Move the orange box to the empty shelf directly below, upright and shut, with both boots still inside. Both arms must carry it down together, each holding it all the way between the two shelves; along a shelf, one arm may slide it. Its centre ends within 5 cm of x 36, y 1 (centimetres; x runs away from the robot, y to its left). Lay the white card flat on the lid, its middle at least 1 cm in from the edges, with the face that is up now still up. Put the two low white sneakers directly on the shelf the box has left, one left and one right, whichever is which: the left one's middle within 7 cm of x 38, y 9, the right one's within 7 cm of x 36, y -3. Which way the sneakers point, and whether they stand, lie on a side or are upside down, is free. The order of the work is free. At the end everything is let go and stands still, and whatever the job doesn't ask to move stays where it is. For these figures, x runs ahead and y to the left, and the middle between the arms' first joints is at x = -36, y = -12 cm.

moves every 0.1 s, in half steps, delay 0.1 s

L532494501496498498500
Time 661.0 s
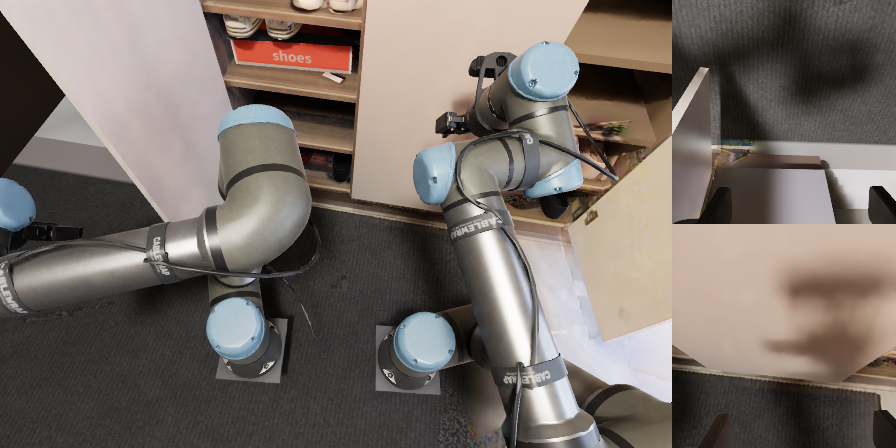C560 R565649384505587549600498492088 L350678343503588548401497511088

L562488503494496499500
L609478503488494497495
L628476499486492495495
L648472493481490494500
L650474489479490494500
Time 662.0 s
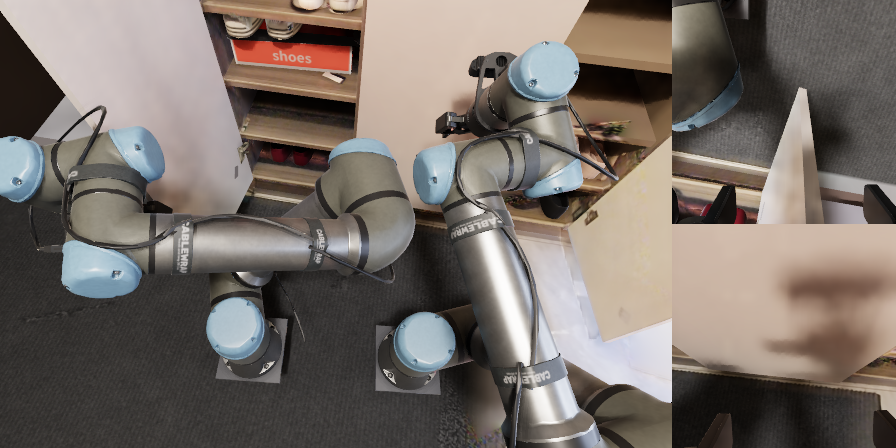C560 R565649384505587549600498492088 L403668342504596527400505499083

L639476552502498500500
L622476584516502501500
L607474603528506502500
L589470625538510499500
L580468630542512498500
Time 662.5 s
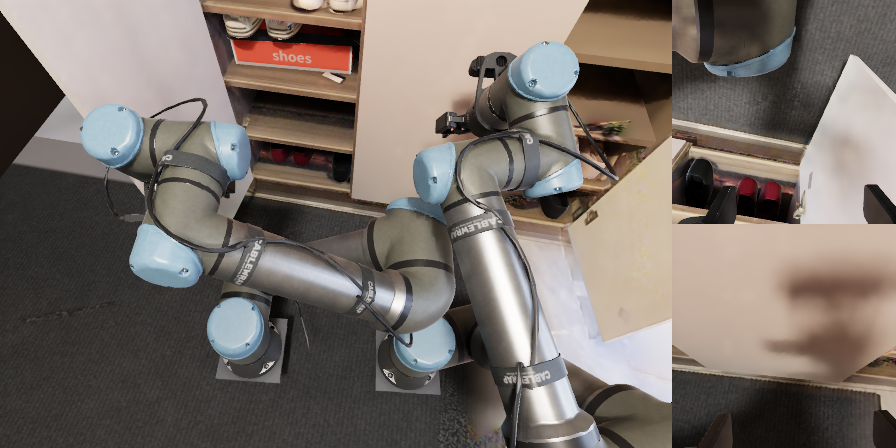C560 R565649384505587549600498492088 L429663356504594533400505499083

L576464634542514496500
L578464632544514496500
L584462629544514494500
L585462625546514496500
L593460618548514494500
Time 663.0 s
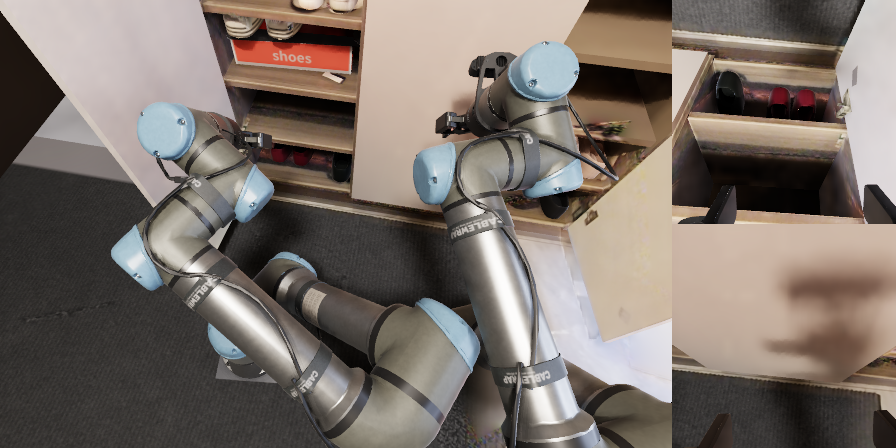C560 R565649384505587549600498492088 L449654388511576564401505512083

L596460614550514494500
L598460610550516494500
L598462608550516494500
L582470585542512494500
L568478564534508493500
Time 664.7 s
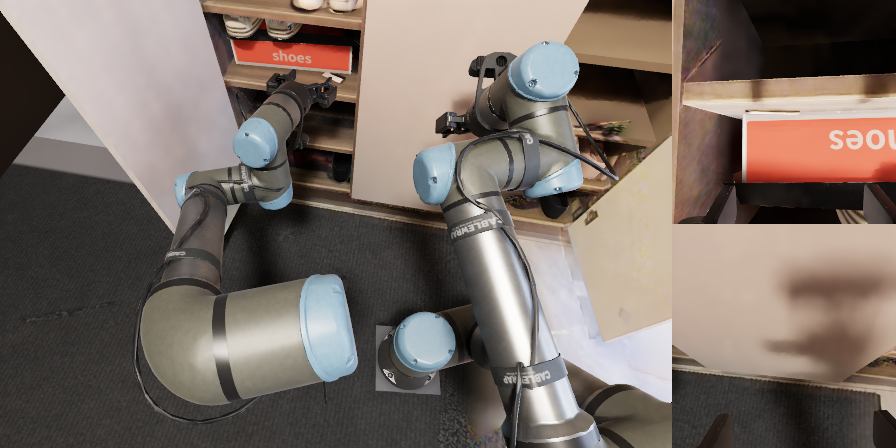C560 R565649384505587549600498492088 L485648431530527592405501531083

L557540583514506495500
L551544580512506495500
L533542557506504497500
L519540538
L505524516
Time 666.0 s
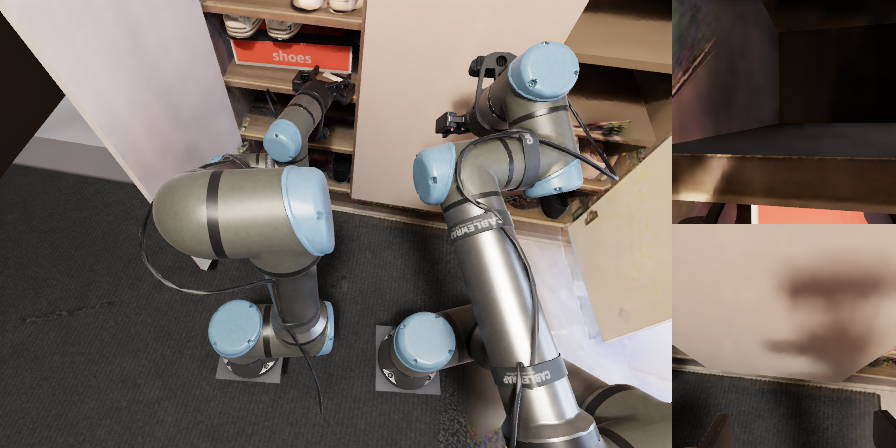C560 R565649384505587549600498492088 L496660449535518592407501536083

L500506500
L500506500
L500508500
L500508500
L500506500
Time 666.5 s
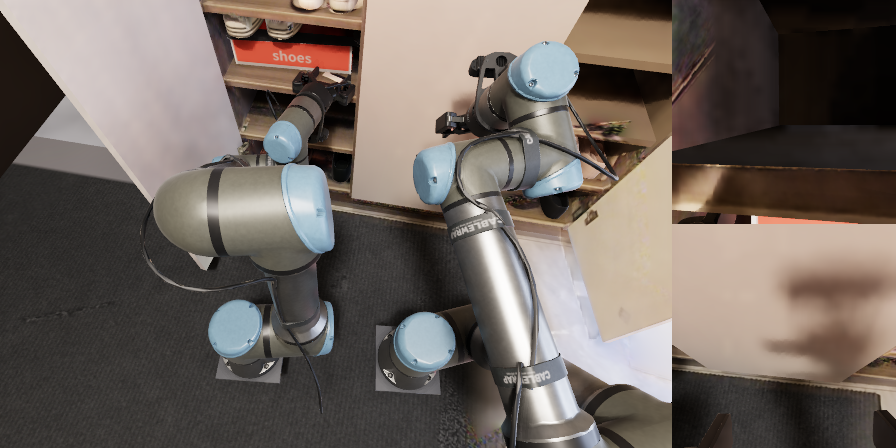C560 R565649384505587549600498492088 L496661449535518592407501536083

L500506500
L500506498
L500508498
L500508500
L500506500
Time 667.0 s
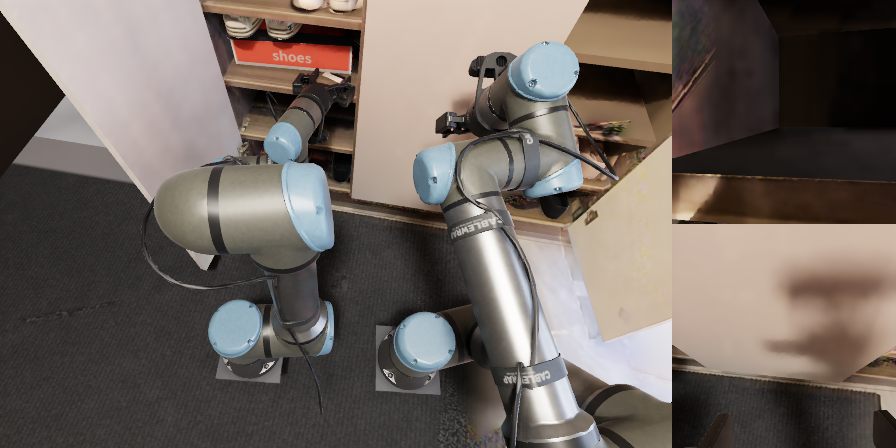C560 R565649384505587549600498492088 L496661449535517592407500536083

L500500500
hold
L500498500
hold
hold
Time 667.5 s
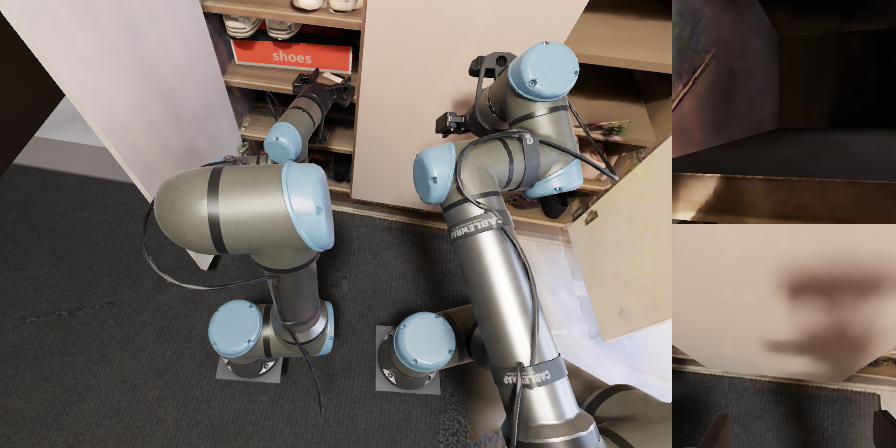C560 R565649384505587549600498492088 L496661449535518592407501536083

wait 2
L501500506
L503502512
L503504512502500500460
L503506506502500500460
L500504500500500500460
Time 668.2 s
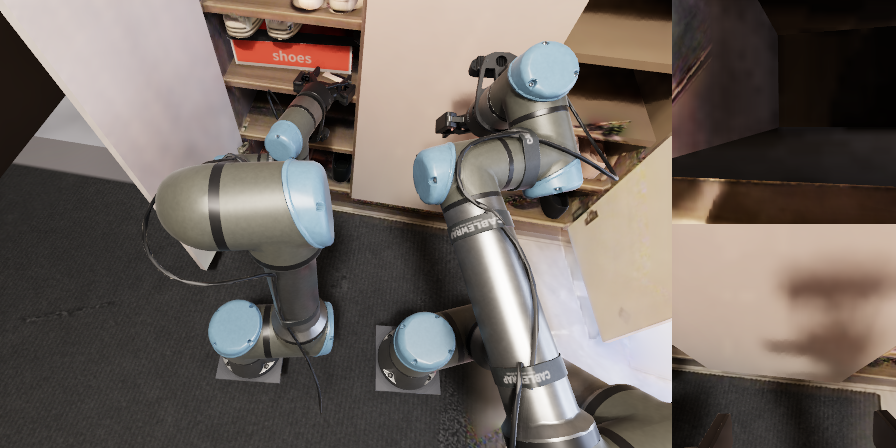C560 R565649384505587549600498492088 L497661451535517592407500536074

L500506500498500500474
L500492500498500500481
L500476500500500500481
L500478500500500500481
L500488500
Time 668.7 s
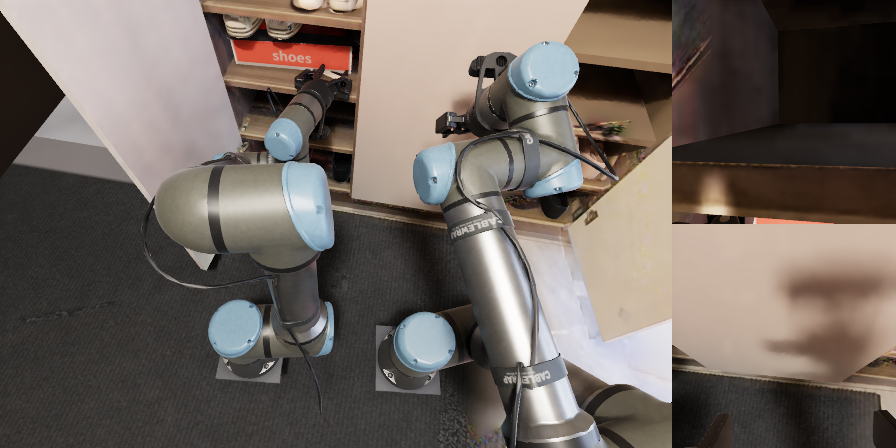C560 R565649384505587549600498492088 L497660451535517592407500536060

hold
hold
R495510514505496486460 L494472495500494500490
R490518527508492473460 L489444487502490500490
R478526546516488454460 L477410472504482500490
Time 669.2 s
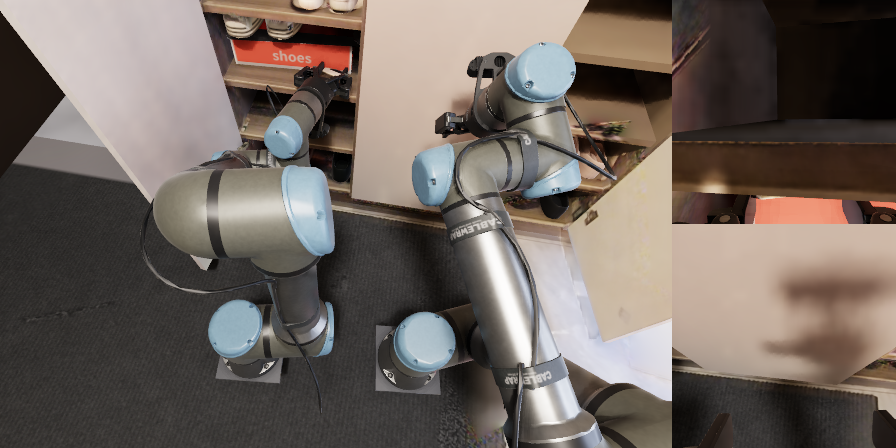C560 R565650385509586551600494493079 L496656450533517593406500534060

R473526555521486446460 L473400464506476497490
R463524559525486438460 L483396491508478497490
R463522555527486437467 L502400526508486497490
R458520548527486437479 L516438563506496499490
R458522544527486439495 L519474575
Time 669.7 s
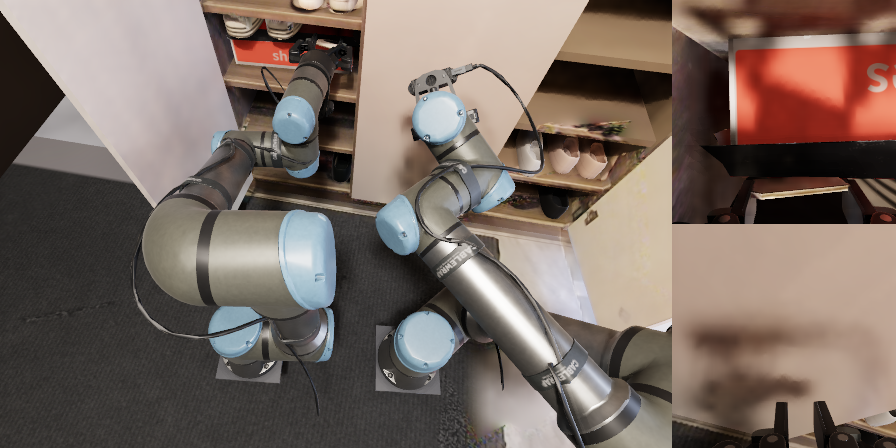C560 R558655397537565566588452499017 L493634450521512597402500521060

R455522536527486439500 L514504567
R455524532527486439500 L510504549
R452526524527484437500 L507508532
R452526522529484439500 L506506528
R449526516529482441500 L505504516500500500514
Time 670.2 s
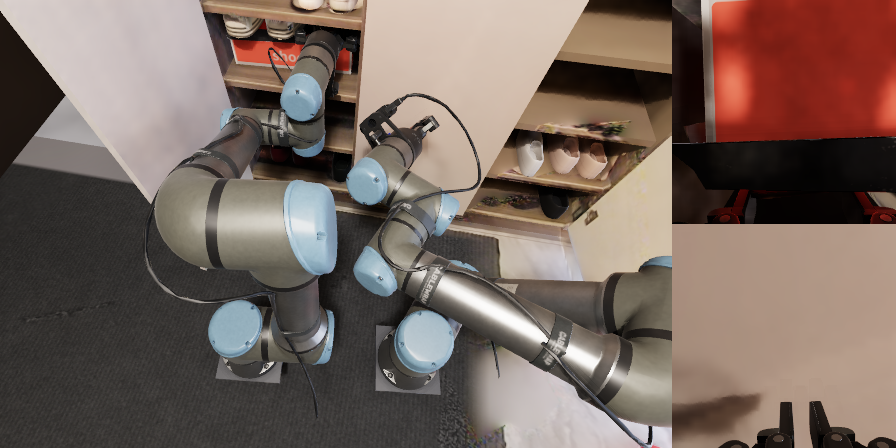C560 R548660405551527582556418493014 L496633462520511597402500521060

R447526515531482441500 L503502508500500500513
R445522511529480441500 L500502500500500500513
R443522509531478441500 L500502500500500500506
R440518505529476443500 L494496472
R436516504529476441500 L485494447
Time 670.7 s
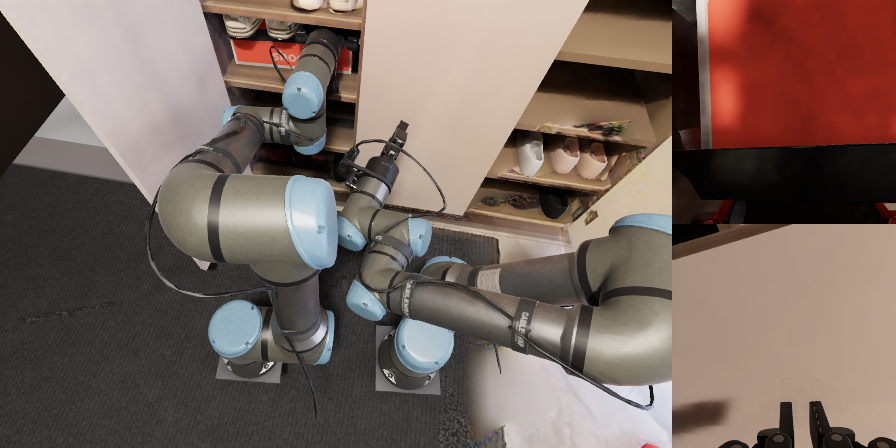C560 R537665408543489590521405479014 L496634463520511597402500521073

R432512504525476442500 L476498428496496480494
R430512504525478440500 L470504430493494462494
R424514507523476440500 L467514445488490437486
R420518507525478440500 L466520461488490429492
R411520510523476440500 L472522478487490421486
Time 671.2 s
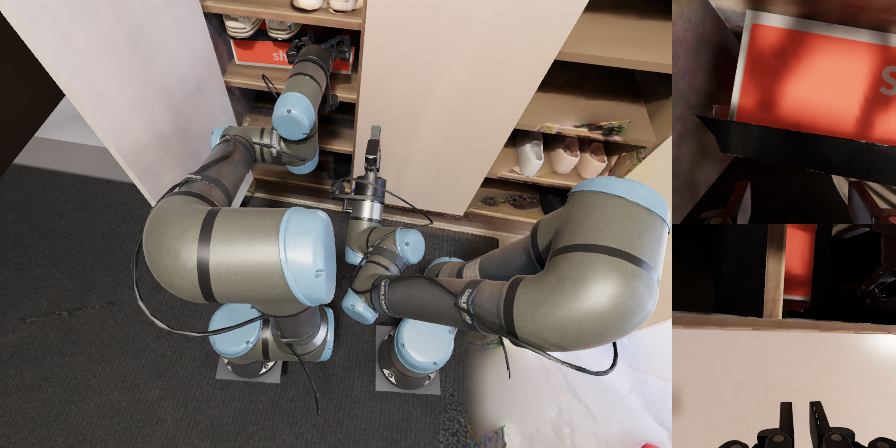C560 R520668409508454589479412457014 L490634449519511598405526516062

R407524510523478440500 L475520486489490421494
R399524515523478440500 L478514496491490420490
R395524517525478442500 L480514502491490420500
R388522526529478441500 L481514508491492420491
R386520530529478441500 L481514508491492420495
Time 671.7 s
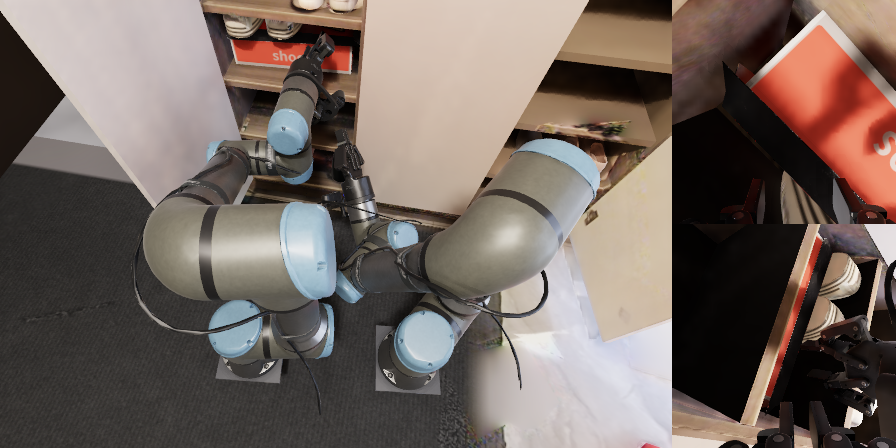C560 R497673412469444576453439436014 L485638447518507598438578506048

R383510544531478443500 L481514510493490420491
R386500552533480443500 L481514510491490422495
R395486565536480447500 L485512507492492434493
R408480568534482449500 L488510505493494446500
R433476560527486462500 L492508503498496472500
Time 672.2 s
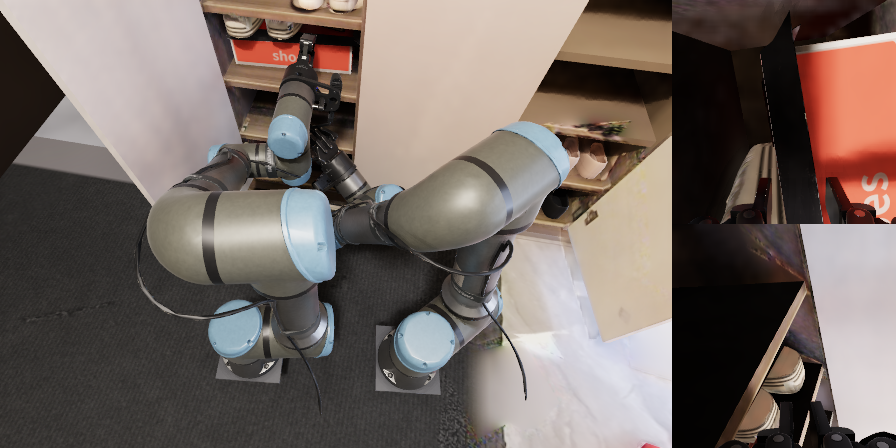C560 R472673423433449554447481417014 L482640449514504599491600498038

R454478544521490470500 L496506502499498488500
R480488522511496485500
R493494511505498494500
hold
hold
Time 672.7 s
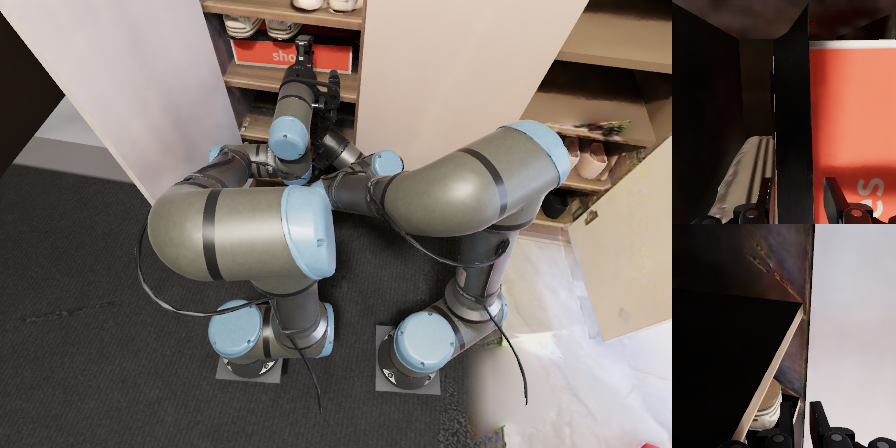C560 R464670430422455544451500413014 L481641450513503599500600497036

hold
hold
L501500514
L504498526
L505496536
L505498532
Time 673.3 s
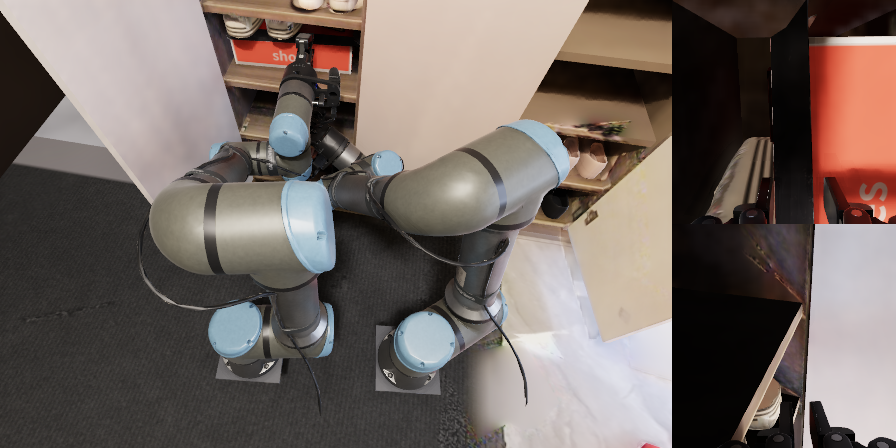C560 R464670430422455544451500413014 L481641452513503599500600497036

L504498524
L503498516
L503488508
L500478504
L500478496
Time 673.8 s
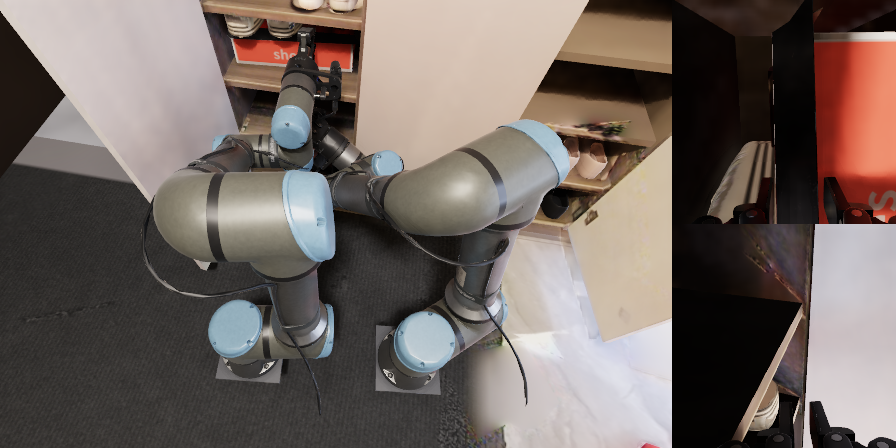C560 R464670430422455544451500413014 L482640457513504599500600496036

L499482490
L496482478
L495478470
L495476470
L496474476
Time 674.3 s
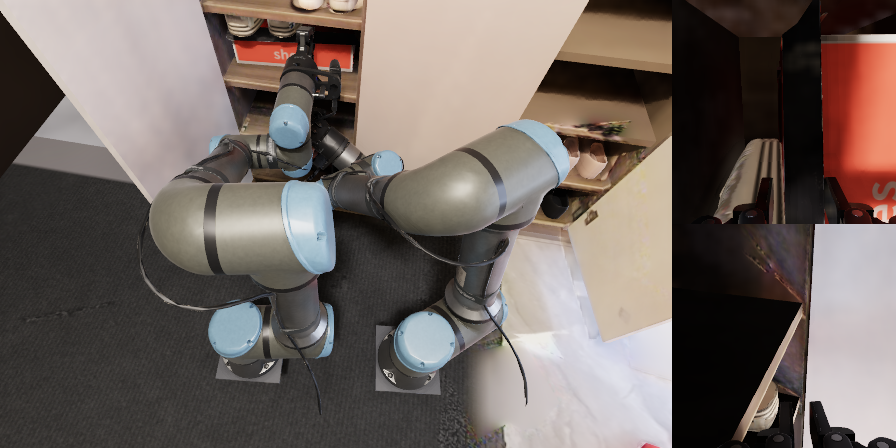C560 R464670430422455544451500413014 L481639454513505599500600495037

L497480486
L499486492
L500496498
hold
hold
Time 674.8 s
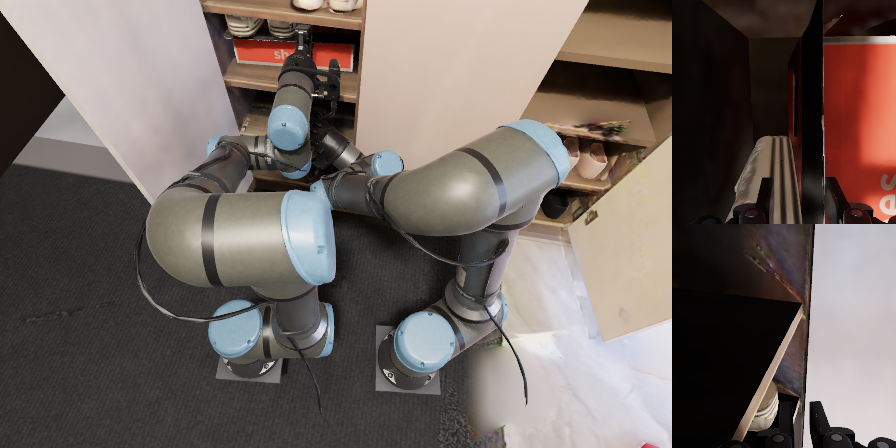C560 R464670430422455544451500413014 L481636451513504599500600496036

hold
hold
hold
hold
hold
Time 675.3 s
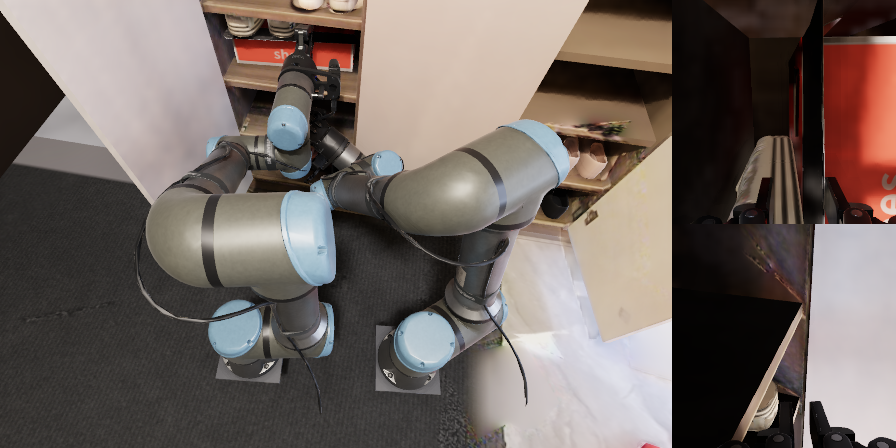C560 R464670430422455544451500413014 L481636451513503599500600497036

hold
L505504508504498500500
L508510517506494499500
L508512525508494499492
L506510528508498499492
L503508516506500499474
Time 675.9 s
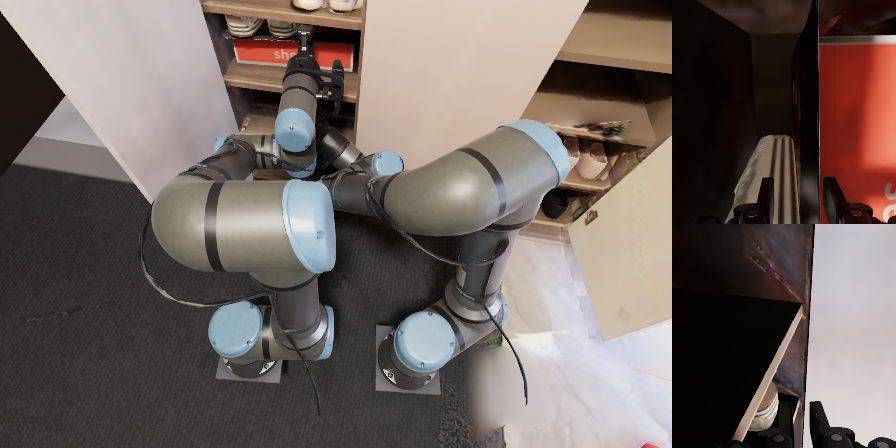C560 R464670430422455544451500413014 L482637454510499599500600501032

L503510508506500497481
L500506500502500498473
L500504502500500500488
L500502502498500500491
hold
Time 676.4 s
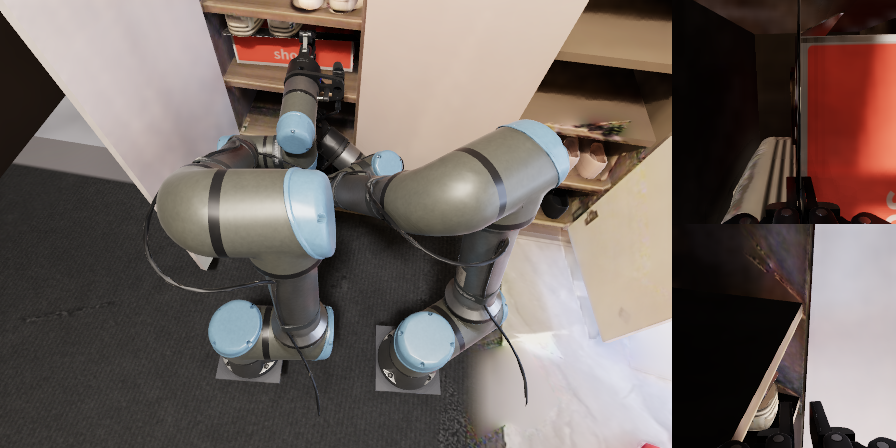C560 R464670430422455544451500413014 L482637455511496599501600504004

hold
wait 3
L499498492500502500497
L499496484500504500497
L498496472500506500497
L499496466500508500497
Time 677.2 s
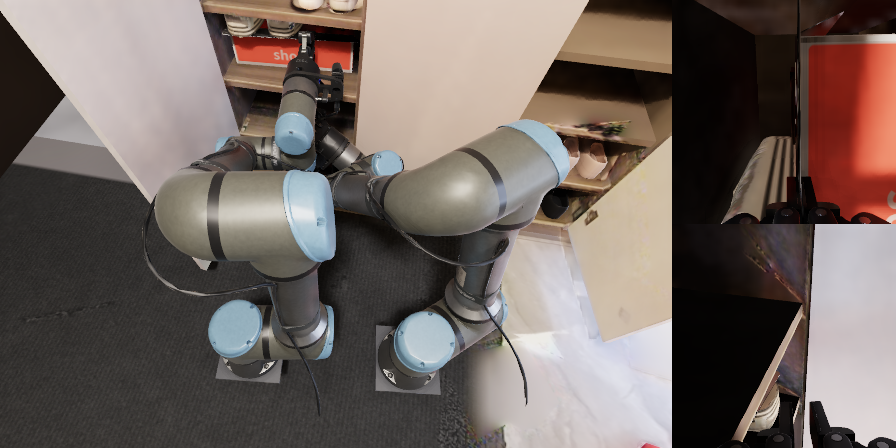C560 R464670430422455544451500413014 L482637454512496599501600504004

L498496458500510500497
L498496452500510500497
L497498446502508500497
L495496444502508500497
L493496442502508500497
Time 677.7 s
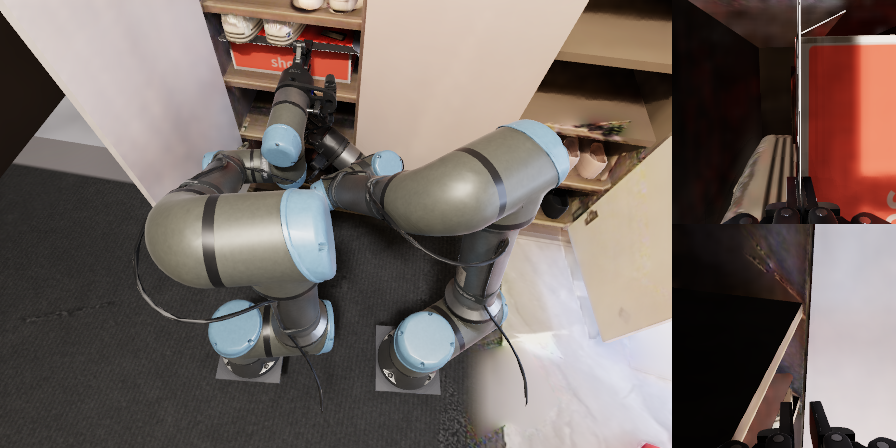C560 R464670430422455544451500413014 L480637444517497598501600503004

L500500500500500500497
L500500500
L506500528
L501498508
L508498523
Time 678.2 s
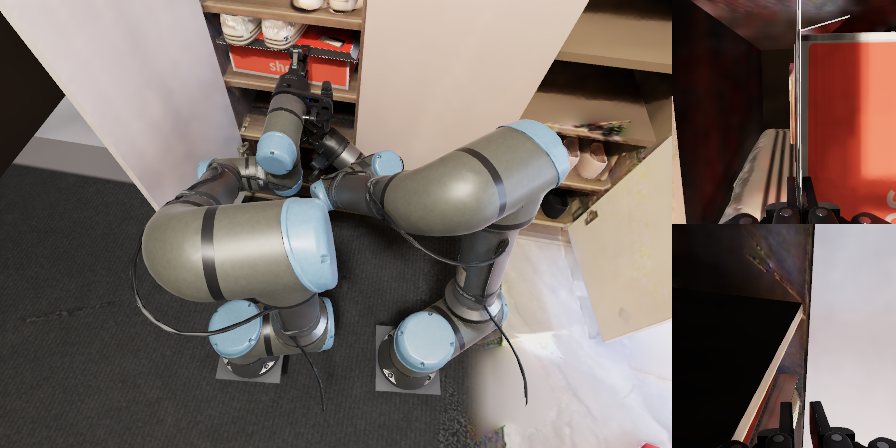C560 R464670430422455544451500413014 L480637442518496598501600504004

L501500508
hold
hold
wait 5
L499500490
L496500480
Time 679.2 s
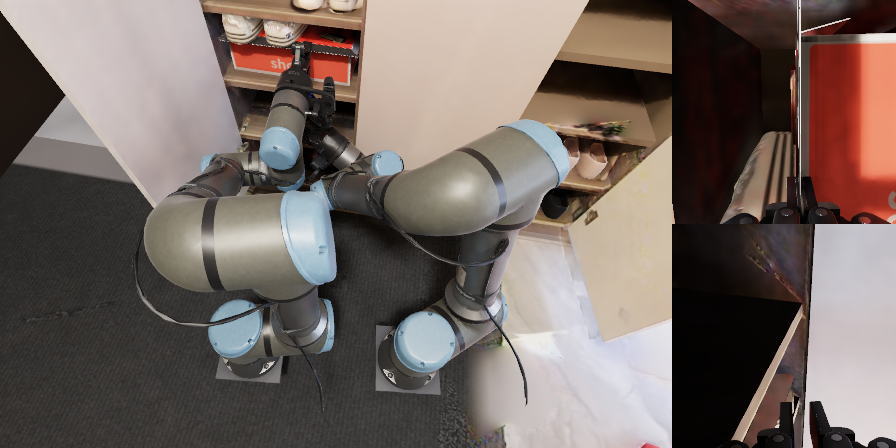C560 R464670430422455544451500413014 L480637444518496598501600504004

L493498470500504500497
L493498468500506500497
L495498466500508500497
L497498464502508500497
L496498458502506500497
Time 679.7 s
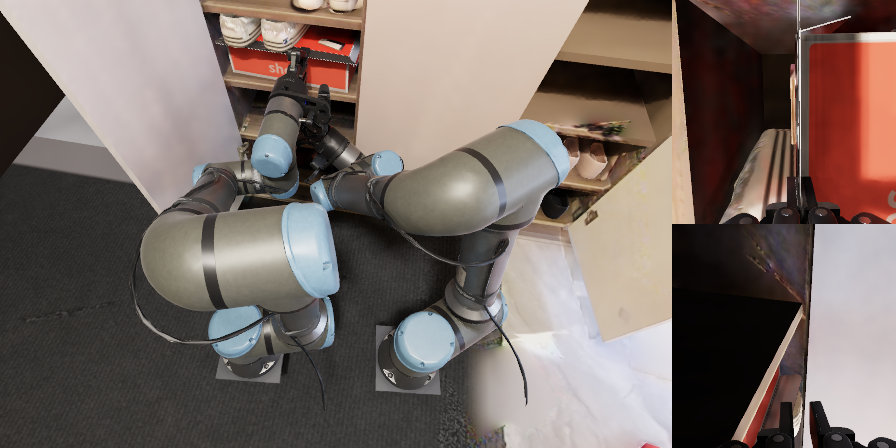C560 R464670430422455544451500413014 L479637438521496598501600504004

L496498454
L495498448500502500497
L495498446
L495498442
L497500442500502498497
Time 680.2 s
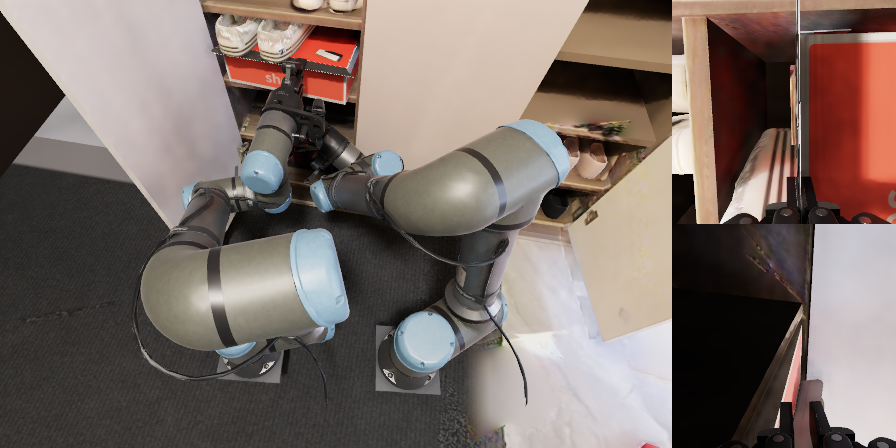C560 R464670430422455544451500413014 L477637429523496597501600504004

R500498500 L497500444
R500494500 L499500446
R500490500 L500500454
R500500500 L500500500
R500500500 L500500500
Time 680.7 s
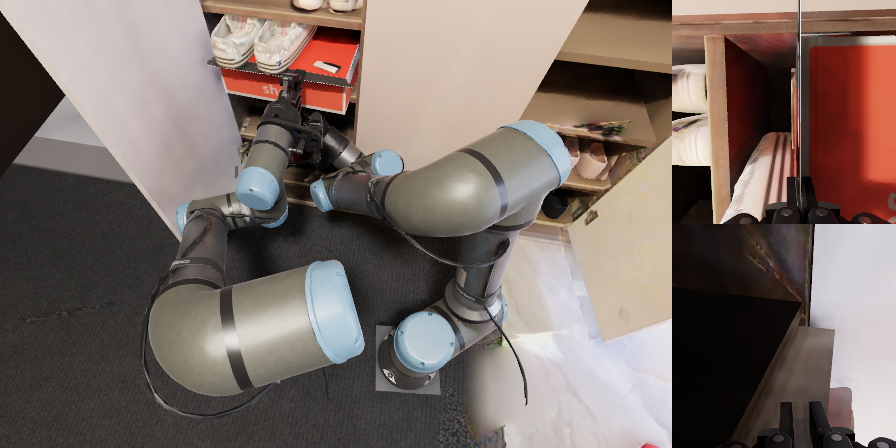C560 R464669430422455544451500413014 L477637418524496597502600504004

L504500526
L503500512
L503500510
L501500508
hold
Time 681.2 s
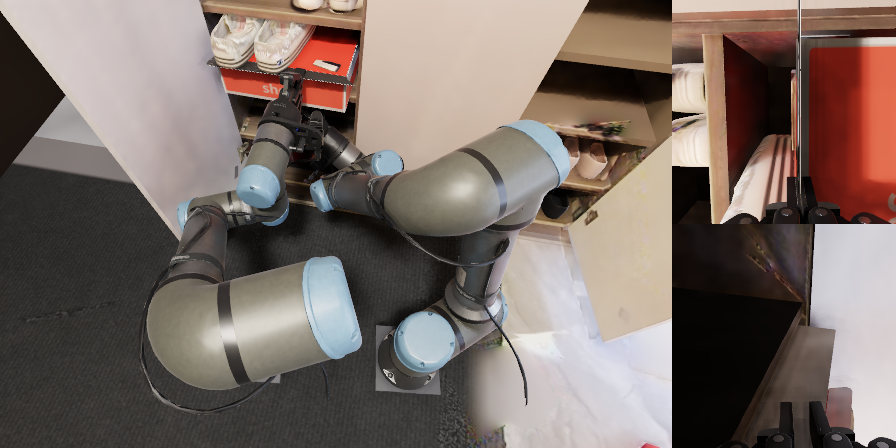C560 R464670430422455544451500413014 L477637420524496597502600504004

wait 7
R500498500
R500496500
R500494500
R500494500
R500494500
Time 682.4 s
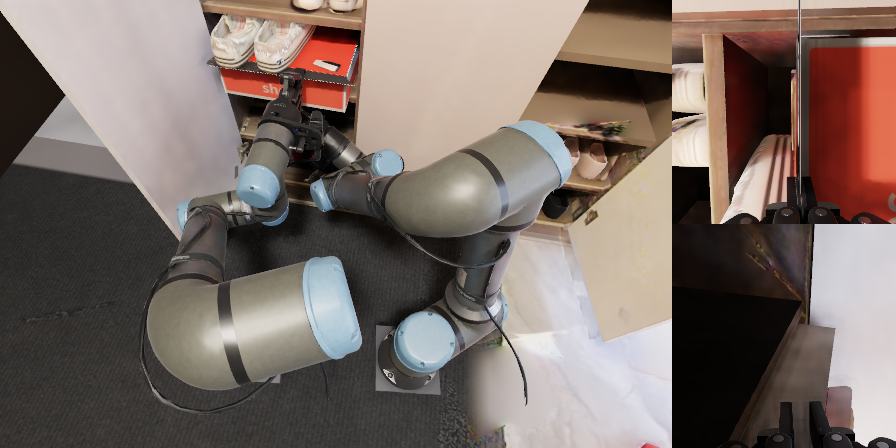C560 R464669430422455544451500413014 L477637420524496597502600504004

R500494500
R500494502
R498494502
R498492502
R498494500
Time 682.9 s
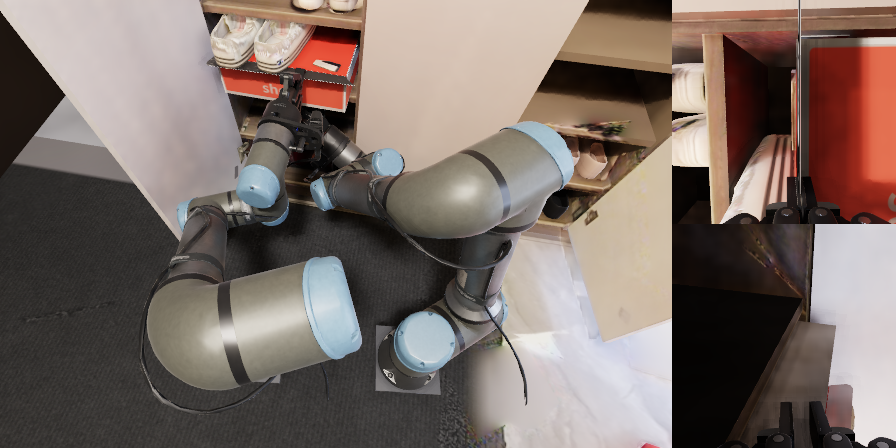C560 R464668430422455544451500413014 L477637420524496597502600504004

R500494500
R500494500
R500492500
R498492500
R498494500
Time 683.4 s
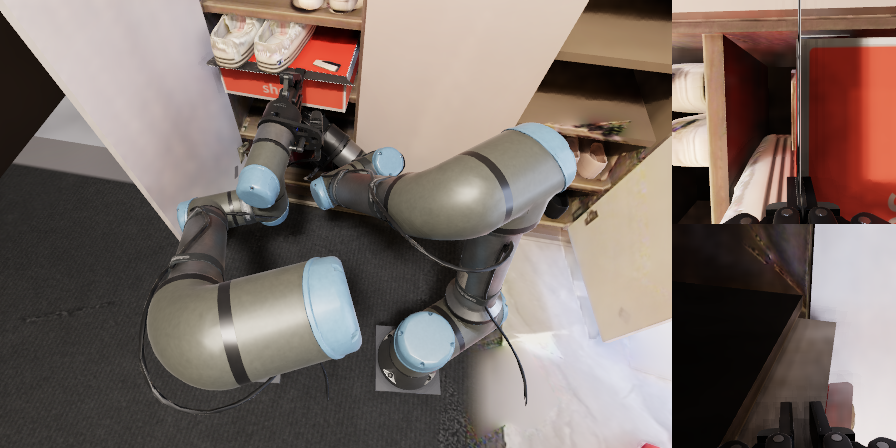C560 R464667430422455544451500413014 L477637420524496597502600504004

R498496500
R498494500
R498492500
R498492500
R498496500
R498494500
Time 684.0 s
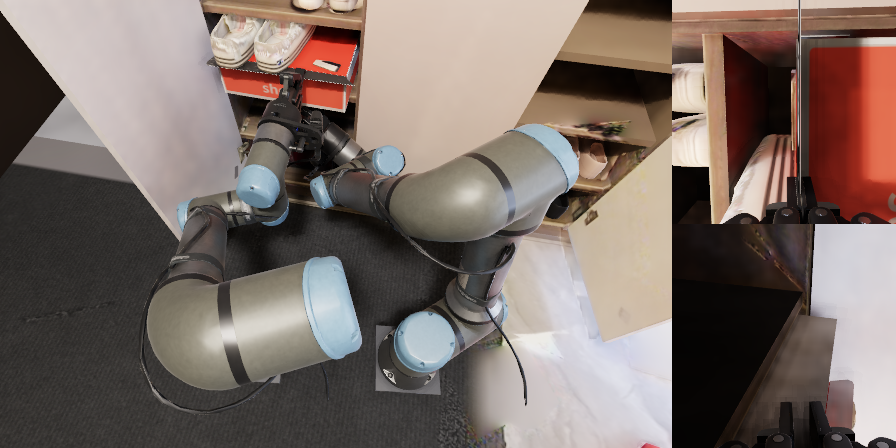C560 R464666430422455544451500413014 L477637420524496597502600504004

R498492500
R500500500
hold
hold
R500504500
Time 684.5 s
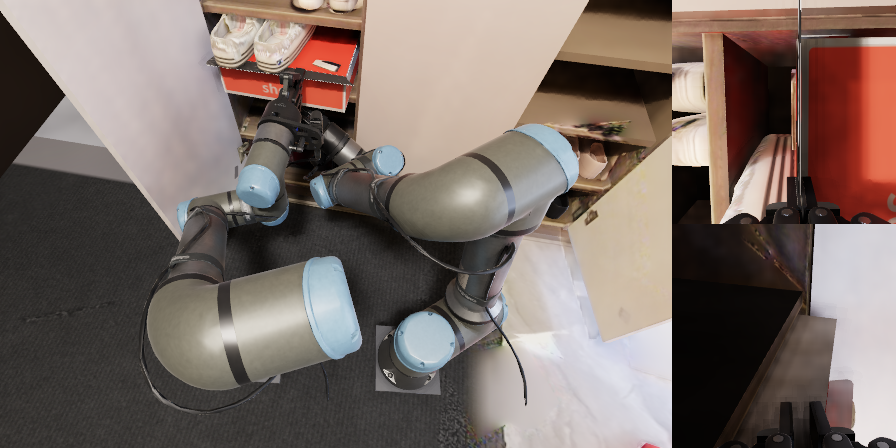C560 R464666430422455544451500413014 L477637421524496597502600504004

R500506502
R498506502
R500504500
R500500500
hold
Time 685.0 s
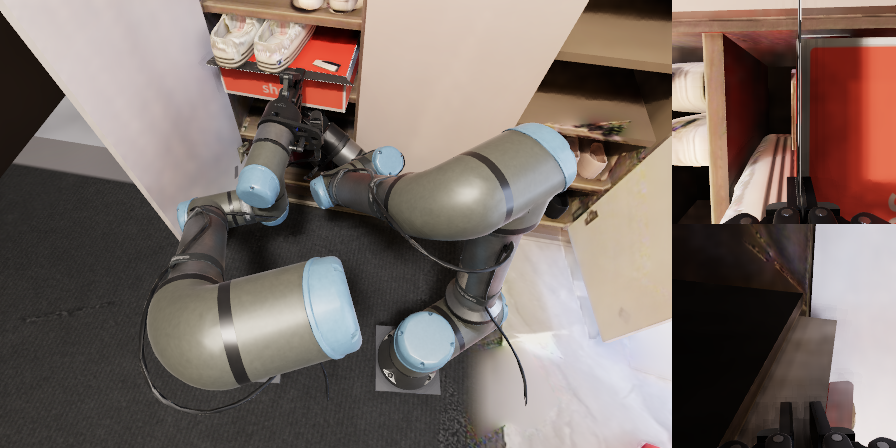C560 R464666430422455544451500413014 L477637421524496597502600504004

R498496496498498500500 L500502498
R497494494498494498500 L499504494
R495494484 L499504484
R496496478 L498502476
R495498468 L495502468
R495498464 L495502464
R493498462500502502500 L494502458500502500497
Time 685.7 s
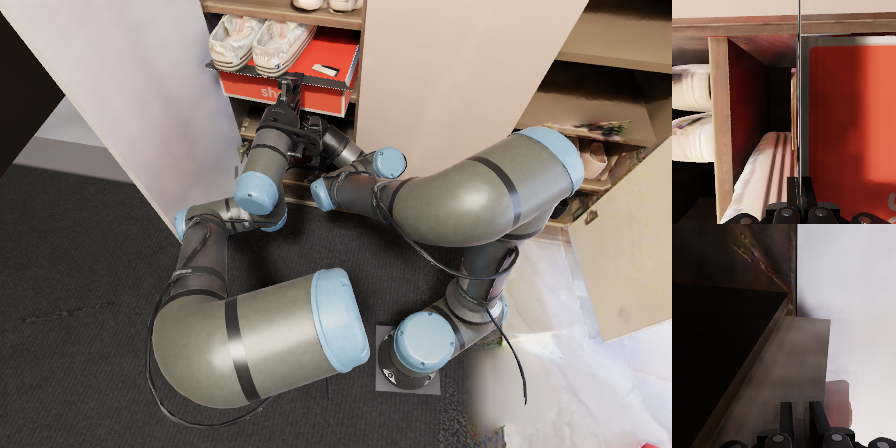C560 R464666426421456542453499412014 L476637416524496597502600504004

R495498462 L494500458
R498496472500502500518 L494500456
R503496484500500500518 L496500454
R503494494500500500536 L496502452
R502494496502500500523 L496500454
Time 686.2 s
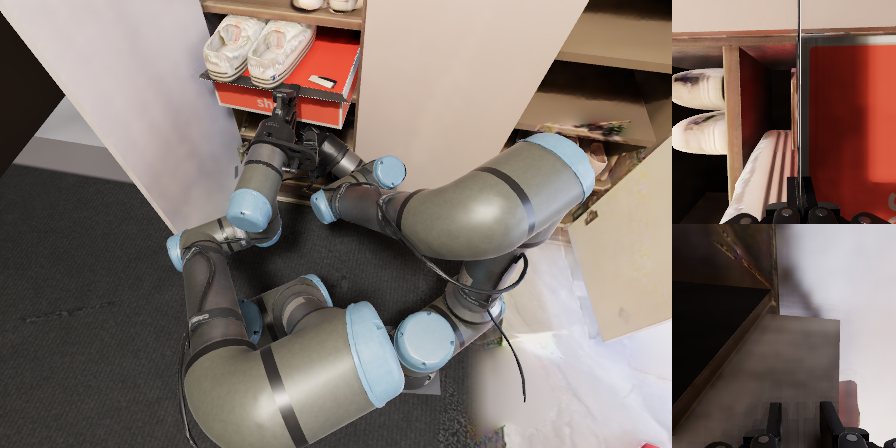C560 R463666420421456543452499412030 L475637406525495597502600504004

R502492500502502500537 L496500458
R500492504500502500525 L497500462
R499488512500500502537 L499502470
R495486514500500500526 L498502476
R497490512502500500518 L499504486482502506540
